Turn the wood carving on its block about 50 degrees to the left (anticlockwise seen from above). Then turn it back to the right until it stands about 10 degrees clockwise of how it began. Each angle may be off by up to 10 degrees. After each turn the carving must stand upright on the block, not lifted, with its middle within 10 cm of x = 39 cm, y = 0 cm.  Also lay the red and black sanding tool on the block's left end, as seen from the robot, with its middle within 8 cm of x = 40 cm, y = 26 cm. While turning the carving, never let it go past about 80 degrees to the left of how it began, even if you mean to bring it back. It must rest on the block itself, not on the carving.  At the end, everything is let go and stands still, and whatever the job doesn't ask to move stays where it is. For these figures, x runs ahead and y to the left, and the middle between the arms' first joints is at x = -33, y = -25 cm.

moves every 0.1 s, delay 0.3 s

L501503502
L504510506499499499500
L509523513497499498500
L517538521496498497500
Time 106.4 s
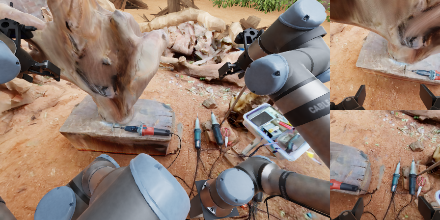C547 R575588384494588546599498515087 L395586360493588546599500515088

L527554528494497496500
L539569534493496495500
L553582537492495496500
L567593537491494496500
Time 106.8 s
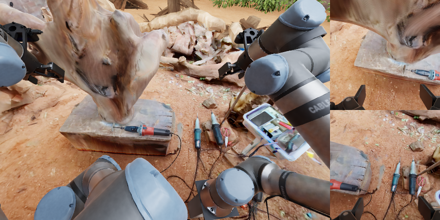C547 R575588384494588546599498515087 L397592363494589544599499517088

L581602532492494498500
L567580523494495499500
L576583515495495500500
L583585505496494501500
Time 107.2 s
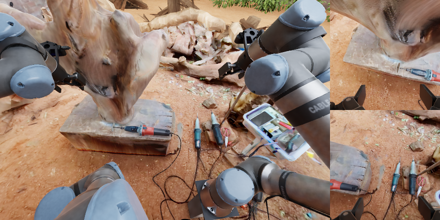C547 R575588384494588546599498515087 L410612372496592538598496521088

L594591495497493502500
L576572492498495502500
L579572482499495502500
L577570474501495503500
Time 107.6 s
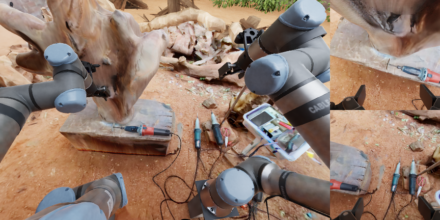C547 R575588384494588546599498515087 L429633376494594533597497526088

L578570465502494503500
L574566459503494503500
L565558457504495502500
L552547461504496501500
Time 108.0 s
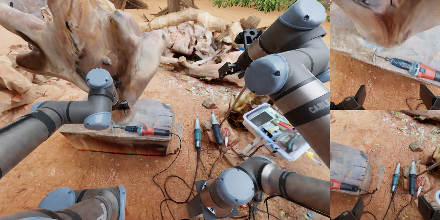C547 R575588384494588546599498515087 L451652371490594533595500531088

L537534469503497501500
L523522479
L513513487
L507507493
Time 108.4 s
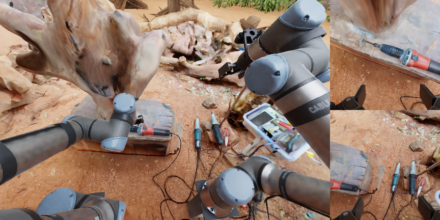C547 R575588384494588546599498515087 L463664362488593535594500534088

L503503497
L502501499
hold
hold
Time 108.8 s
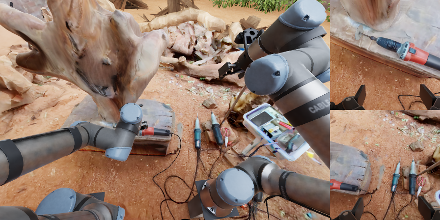C547 R575588384494588546599498515087 L467667359487592536594500535088

hold
hold
L499499501
L499499501
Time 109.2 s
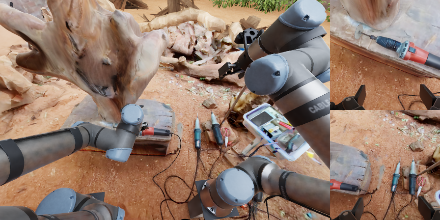C547 R575588384494588546599498515087 L467667359487593536594500535088

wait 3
L500499502
L501500504500498499500
L503501508499494499500
L505503512498490499500
L508506517497485499500
L511508521496481499500
L514510525495477499500
L517513529495474499500
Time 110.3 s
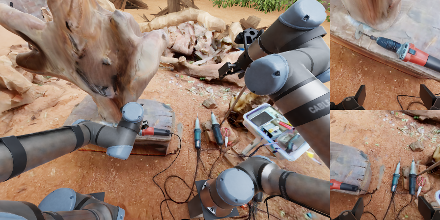C547 R575588384494588546599498515087 L467667361486593534592500540088

L520516531496471500500
L522519533496469501500
L525523535497467502500
L527526535498466503500
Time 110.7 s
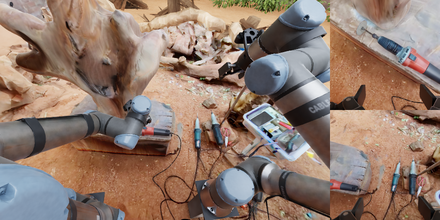C547 R575588384494588546599498515087 L471670369480594526580501560088

L528529535499465504500
L529532534500465506500
L530534532501465507500
L530536529502466508500
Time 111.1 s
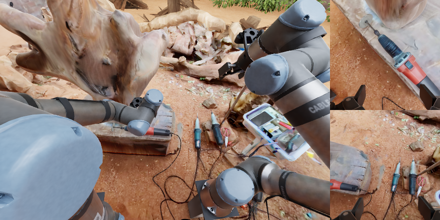C547 R575588384494588546599498515087 L477675376473595518563503577088

L530537527504468509500
L529537524505470509500
L528536521505473509500
L526535518505475509500
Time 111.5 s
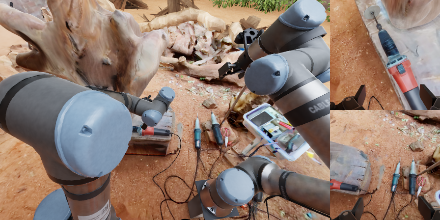C547 R575588384494588546599498515087 L483682384464593510538505592088

L523532514505479508500
L520528511505482507500
L516523508504486506500
L512518506503490505500
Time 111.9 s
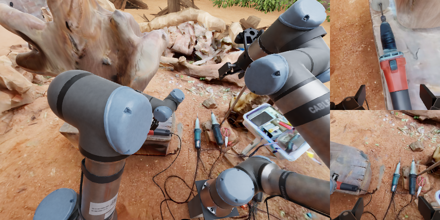C547 R575588384494588546599498515087 L490691389455589504516503599088

L507512503502494503500
L504508502501496502500
L502505500
L501503500
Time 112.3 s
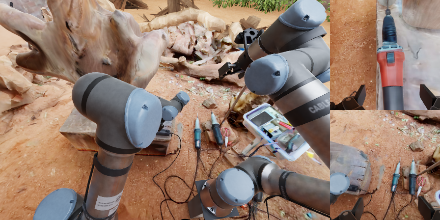C547 R575588384494588546599498515087 L493696392451587502505501600088

L501502499
hold
hold
hold
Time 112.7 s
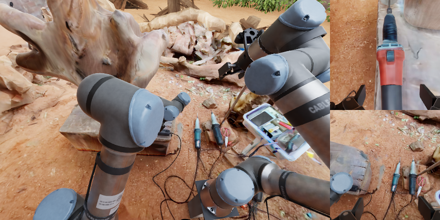C547 R575588384494588546599498515087 L494696392450587501503500600088

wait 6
L496504501
L493509502
L490514503
L486518502
L485520502
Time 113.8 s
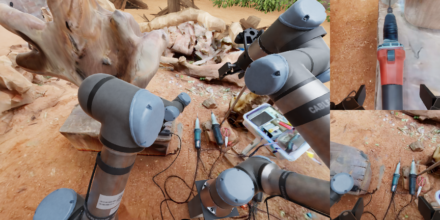C547 R575588384494588546599498515087 L494697392450587501503500600088

L484520502
L487517502
L487518501
L488518501
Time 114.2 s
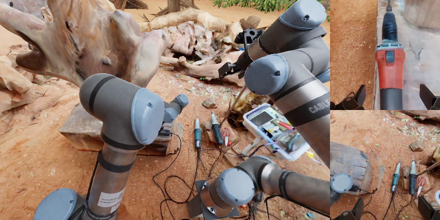C547 R575588384494588546599498515087 L491701392450587501503500600088

L487520500
L487520500
L487521500
L486521500
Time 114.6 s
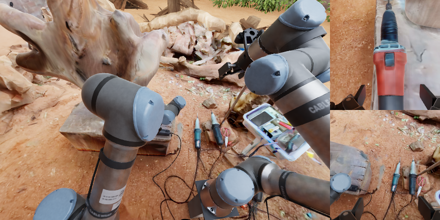C547 R575588384494588546599498515087 L488705393450587501503500600088

L486522500
L486522500
L487520500
L489518500
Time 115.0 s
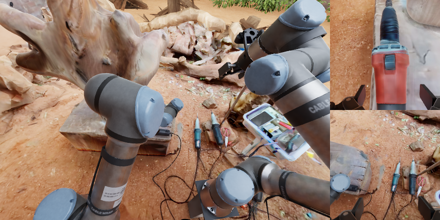C547 R575588384494588546599498515087 L485710393450587501503500600088

L491513500500500500460
L494509499500500500460
L496505499500500500460
L497503499
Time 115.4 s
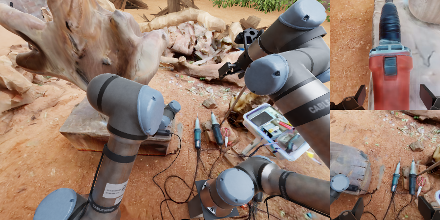C547 R575588384494588546599498515087 L483715393450587501503500600088

L498502499500500500460
L499501500500500500460
L499501500500500500460
L500500500500500500460
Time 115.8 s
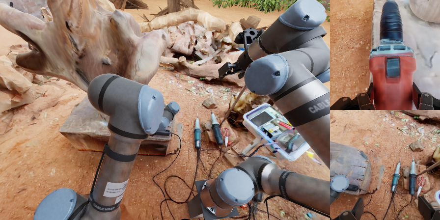C547 R575588384494588546599498515087 L482716393450587502503500600061

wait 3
L498497495
L496494491
L494490486
L492487483
L492484483
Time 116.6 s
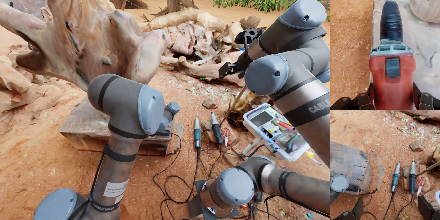C547 R575588384494588546599498515087 L482716393450587502503500600061

L492484483
L492485484
L492485484
L492485483
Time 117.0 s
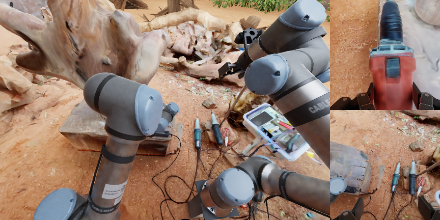C547 R575588384494588546599498515087 L480714388450587501503501600061

L492485483
L492484482
L492484482
L492484482
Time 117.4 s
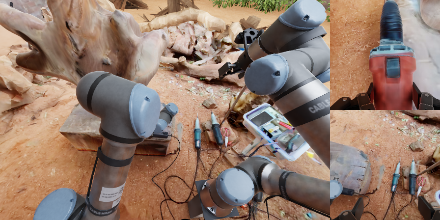C547 R575588384494588546599498515087 L478711384450587501503501600061

L493485483
L493484484
L493483485
L493482485
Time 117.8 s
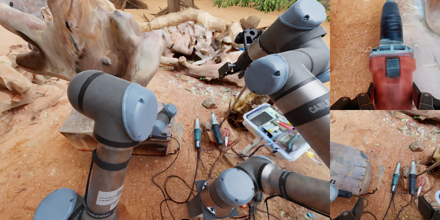C547 R575588384494588546599498515087 L476707380450587501503501600061

L493481485
L493480485
L494480484
L494479484
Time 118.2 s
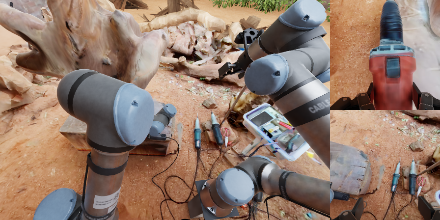C547 R575588384494588546599498515087 L474704376450587501503500600061

L494480485
L495485489
L497489493
L498493496
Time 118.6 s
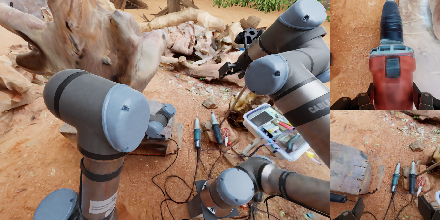C547 R575588384494588546599498515087 L473699372450587501503500600061

L499496498
L500497499
L500498500
L500498500
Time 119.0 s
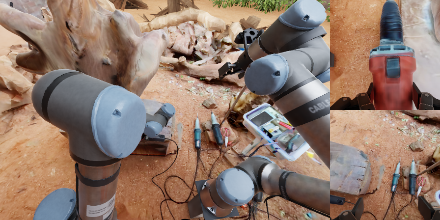C547 R575588384494588546599498515087 L472697370450587501503500600061

L500498500
L500498500
L500498500
L500498500
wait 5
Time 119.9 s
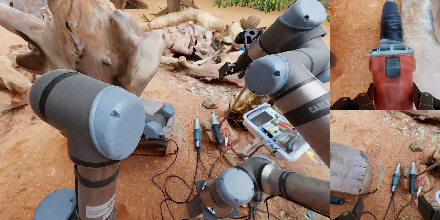C547 R575588384494588546599498515087 L472697370450587501503500600061

L498500502
L490500504499500499490
L478500508499501498490
L463499512498501496490
L448498515497502494490
L433497517497503493490
L420496517497504492490
L408495515498504492490
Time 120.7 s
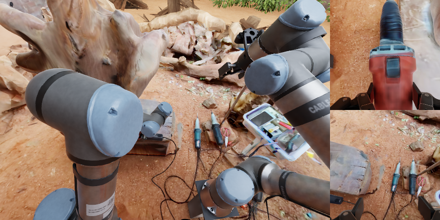C547 R575588384494588546599498515087 L466697372452588501504501600061

L398494511498505492490
L391492505499506492490
L386491497501507493490
L384489489502508495490
